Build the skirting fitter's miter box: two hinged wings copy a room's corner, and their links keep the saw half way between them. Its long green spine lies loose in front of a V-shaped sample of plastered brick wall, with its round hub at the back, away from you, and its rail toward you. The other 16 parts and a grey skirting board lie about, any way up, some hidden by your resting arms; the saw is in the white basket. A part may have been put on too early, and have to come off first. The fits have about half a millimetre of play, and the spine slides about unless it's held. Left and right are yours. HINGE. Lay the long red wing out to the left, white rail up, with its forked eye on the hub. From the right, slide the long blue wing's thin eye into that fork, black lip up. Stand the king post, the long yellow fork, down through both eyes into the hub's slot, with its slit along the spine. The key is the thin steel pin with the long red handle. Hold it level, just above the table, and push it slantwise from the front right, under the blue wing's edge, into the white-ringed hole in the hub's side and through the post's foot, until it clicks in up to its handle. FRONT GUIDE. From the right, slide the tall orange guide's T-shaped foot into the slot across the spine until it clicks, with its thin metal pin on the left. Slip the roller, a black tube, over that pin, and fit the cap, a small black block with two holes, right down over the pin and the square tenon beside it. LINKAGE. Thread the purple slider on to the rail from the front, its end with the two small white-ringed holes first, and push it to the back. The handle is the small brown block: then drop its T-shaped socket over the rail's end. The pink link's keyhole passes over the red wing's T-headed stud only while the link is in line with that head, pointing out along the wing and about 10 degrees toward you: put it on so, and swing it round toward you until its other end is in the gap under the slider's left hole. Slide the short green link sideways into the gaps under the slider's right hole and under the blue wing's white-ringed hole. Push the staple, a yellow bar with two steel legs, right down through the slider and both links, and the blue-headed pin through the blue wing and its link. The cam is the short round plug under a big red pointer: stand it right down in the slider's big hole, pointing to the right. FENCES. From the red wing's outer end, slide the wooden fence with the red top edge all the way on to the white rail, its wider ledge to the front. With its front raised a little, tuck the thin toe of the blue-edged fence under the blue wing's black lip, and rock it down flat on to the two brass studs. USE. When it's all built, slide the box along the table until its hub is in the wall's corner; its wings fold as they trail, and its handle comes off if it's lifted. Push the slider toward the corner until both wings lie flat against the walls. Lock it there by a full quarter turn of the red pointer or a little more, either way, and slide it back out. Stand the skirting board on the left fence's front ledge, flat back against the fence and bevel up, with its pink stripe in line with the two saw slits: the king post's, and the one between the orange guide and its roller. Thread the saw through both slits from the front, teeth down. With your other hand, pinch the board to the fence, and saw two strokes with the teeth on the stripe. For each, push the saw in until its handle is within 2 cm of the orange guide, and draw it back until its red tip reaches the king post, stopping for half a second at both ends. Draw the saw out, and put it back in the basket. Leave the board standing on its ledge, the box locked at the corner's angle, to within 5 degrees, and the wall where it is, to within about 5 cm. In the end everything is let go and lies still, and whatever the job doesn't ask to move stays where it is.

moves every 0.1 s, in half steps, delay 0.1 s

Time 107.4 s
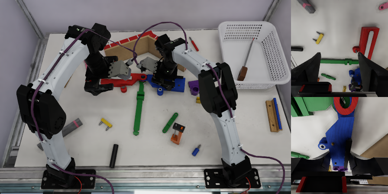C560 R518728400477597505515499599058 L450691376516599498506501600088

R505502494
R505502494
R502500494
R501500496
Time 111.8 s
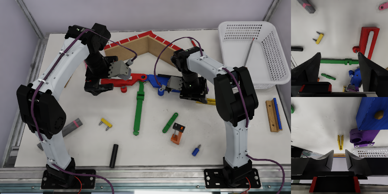C560 R556721376527596492519502598042 L450691376516599498506501600088

R534490496502496484500
R535490494502496484500
R535490491502496484500
R528488496503496487500
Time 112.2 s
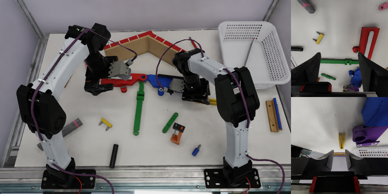C560 R559721375531595492519502598042 L450691376516599498506501600088

R524488501504498488500
R519488505505498491500
R519488505505498491500
R518488503505498491500
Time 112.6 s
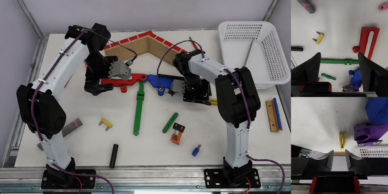C560 R560721374532594492518502598042 L450691376516599498506501600088

R519488502502498491500
R516490502502498491500
R512494501
R507496498
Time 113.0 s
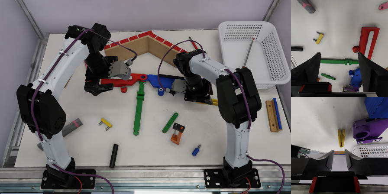C560 R561720375535594494518500598042 L450691376516599498506501600088

R502498497
R501500496
R499500494
R499500494
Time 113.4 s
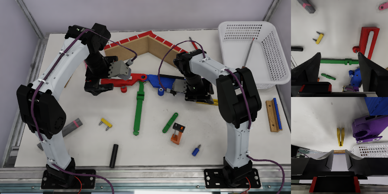C560 R562720375536593494518499598042 L450691376516599498506501600088

R499500494
R498500496
hold
hold
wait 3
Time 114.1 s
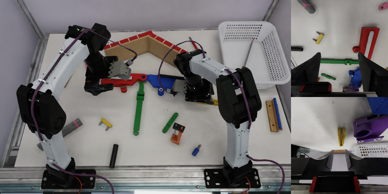C560 R562720375537593494518500598042 L450691376516599498506501600088

R500514510501498506500
R501524518504496508500
R500532523503494510500
R501536521503496510500
R499536517504496508500
R499536512502498507500
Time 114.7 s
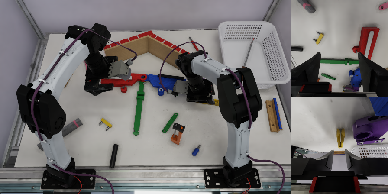C560 R564722376536593494516500599042 L450691376516599498506501600088

R498532509501498506500
R497528510502500507500
R498530509
R499530507
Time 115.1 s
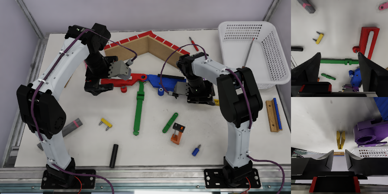C560 R565724375535593494514501599042 L450691376516599498506501600088

R498526506499502504500
R497524508
R497522508
R497522508
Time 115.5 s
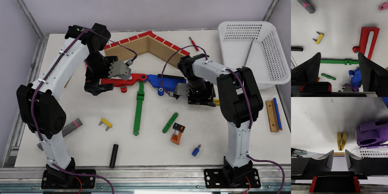C560 R565726375535593494515501599042 L450691376516599498506501600088

R495522506
R495522506
R495522506
R495520506
R498518503
R499514502
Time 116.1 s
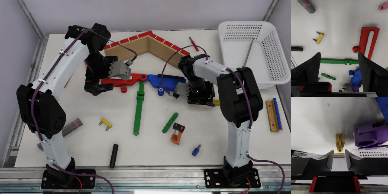C560 R565727376534594495515500599042 L450691376516599498506501600088

R500506500
R500500500
hold
hold
